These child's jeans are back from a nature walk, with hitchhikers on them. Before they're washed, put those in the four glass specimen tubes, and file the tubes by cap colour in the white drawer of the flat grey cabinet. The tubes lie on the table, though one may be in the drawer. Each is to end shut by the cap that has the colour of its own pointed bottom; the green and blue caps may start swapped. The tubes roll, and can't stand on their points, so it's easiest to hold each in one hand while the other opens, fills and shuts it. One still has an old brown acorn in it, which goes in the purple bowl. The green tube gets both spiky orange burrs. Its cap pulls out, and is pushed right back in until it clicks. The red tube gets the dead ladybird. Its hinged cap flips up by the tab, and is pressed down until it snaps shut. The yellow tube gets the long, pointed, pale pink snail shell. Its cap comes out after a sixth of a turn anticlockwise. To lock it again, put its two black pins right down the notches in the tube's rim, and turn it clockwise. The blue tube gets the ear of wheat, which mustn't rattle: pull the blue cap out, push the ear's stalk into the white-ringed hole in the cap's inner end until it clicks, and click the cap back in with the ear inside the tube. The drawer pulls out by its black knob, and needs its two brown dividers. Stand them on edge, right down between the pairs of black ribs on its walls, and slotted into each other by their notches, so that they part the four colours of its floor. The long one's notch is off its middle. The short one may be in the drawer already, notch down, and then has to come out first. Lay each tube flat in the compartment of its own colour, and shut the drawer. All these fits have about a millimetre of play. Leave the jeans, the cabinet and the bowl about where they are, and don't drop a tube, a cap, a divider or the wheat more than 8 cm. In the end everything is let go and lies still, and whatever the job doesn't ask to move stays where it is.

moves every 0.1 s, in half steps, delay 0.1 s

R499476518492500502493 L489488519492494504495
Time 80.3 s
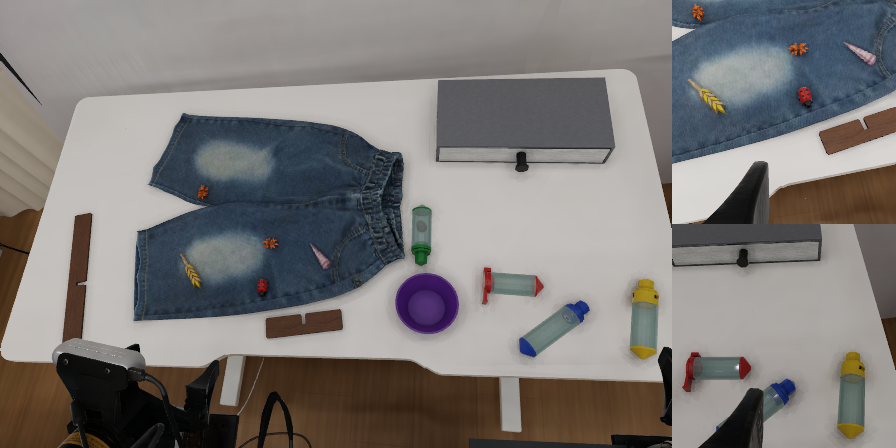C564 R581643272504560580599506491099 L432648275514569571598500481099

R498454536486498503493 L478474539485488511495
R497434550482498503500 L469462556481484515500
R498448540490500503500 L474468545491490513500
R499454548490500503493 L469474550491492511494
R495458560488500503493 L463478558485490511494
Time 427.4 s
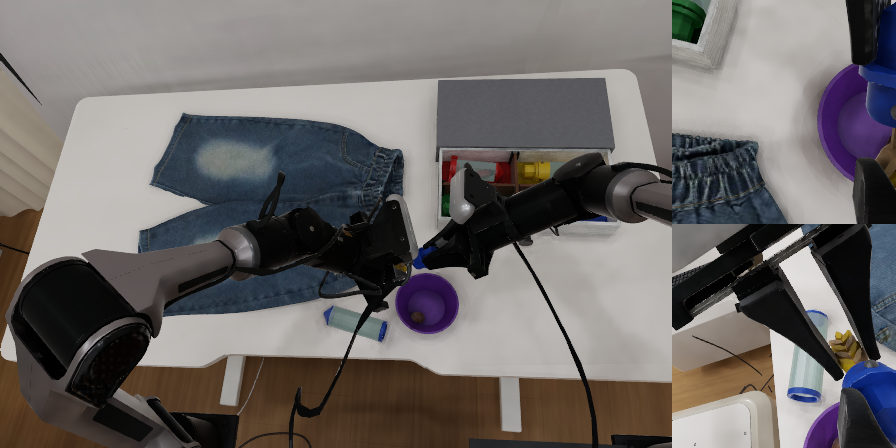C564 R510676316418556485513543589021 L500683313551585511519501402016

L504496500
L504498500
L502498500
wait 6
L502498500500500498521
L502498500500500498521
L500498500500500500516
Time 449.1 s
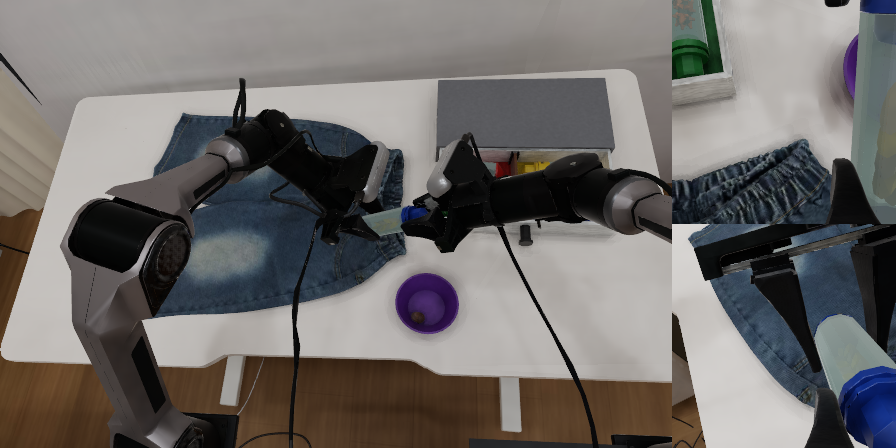C564 R509666328420558516539529587042 L492680330557579478475491404035

R537472488 L494506500
R514492491 L498504500
R506498492
R506498494
R506498494
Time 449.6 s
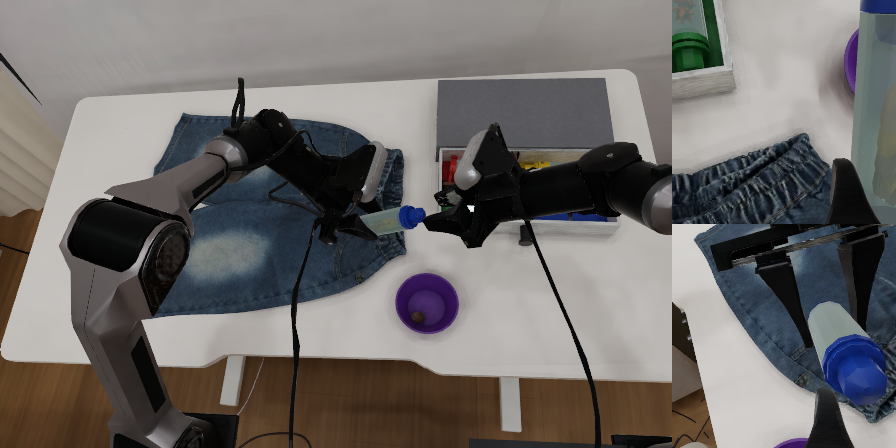C564 R513662327420558516539529587042 L492680330557580478475491404035

R504498496
hold
hold
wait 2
R504500500486508503500 L510498491490488499490
R508502498472518505500 L519494481480478495490
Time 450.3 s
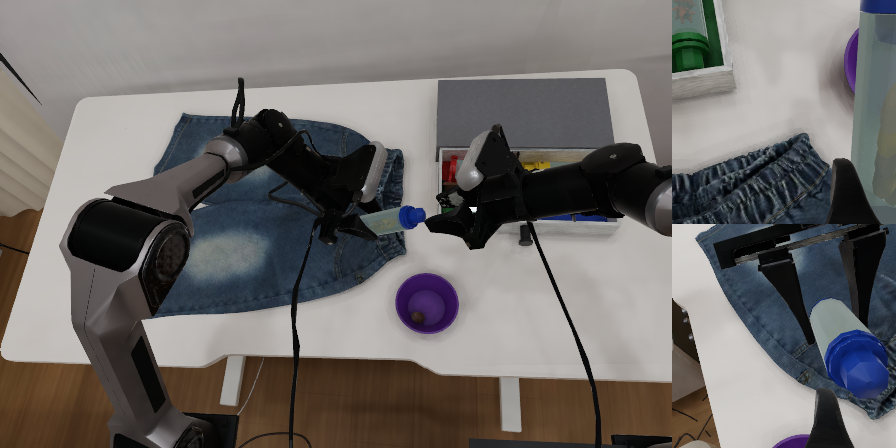C564 R514662327420559515539531587042 L492680330556580478476490403035

R512502497462524508500 L527490475472468493490
R512502495460526510500 L533484472468464492490
R510500495460526510500 L533480474468464492490
R510500495460526510500 L533478476468464494490
R510498497460526510506 L533478478466466494490
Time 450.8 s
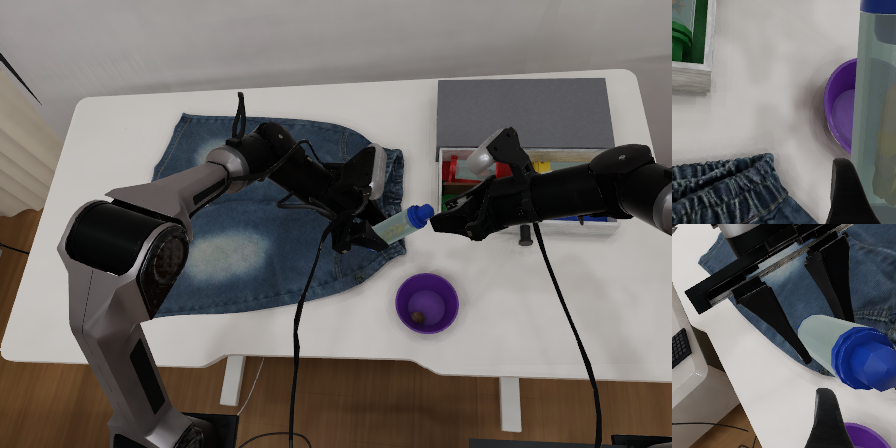C564 R516663326420558514552556564043 L496679324564573475500468405035

R510498497460526510506 L531478478466466494490
R510498497460526510500 L529478478466466494490
R510498497458526508500 L529478478466466494490
R510500497458526508500 L529476480464466494490
R510500495458526508500 L527476483464466494490
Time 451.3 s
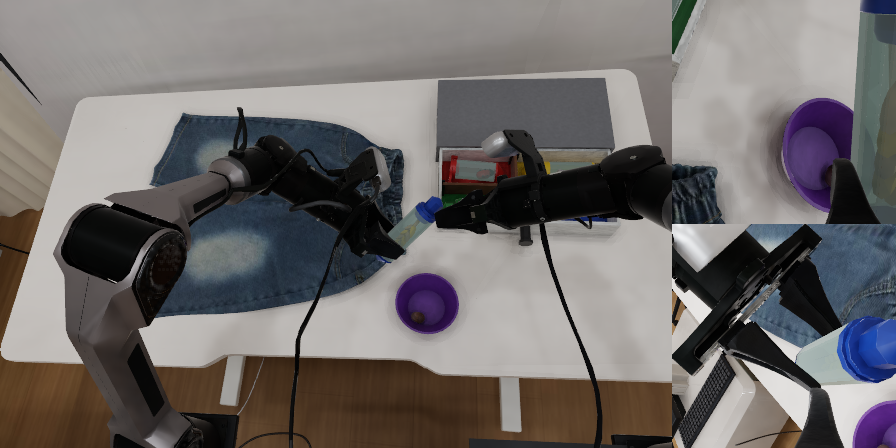C564 R519663325419557513557573538048 L501677320571566474519448417035

R510500495460526510500 L525476483464466494490
R510500495460526510500 L525478483466468494490
R510500495460526508506 L525478485464468494490
R508498498458526510506 L523478485464468494490
R494504500464522508500 L521478487466470496490
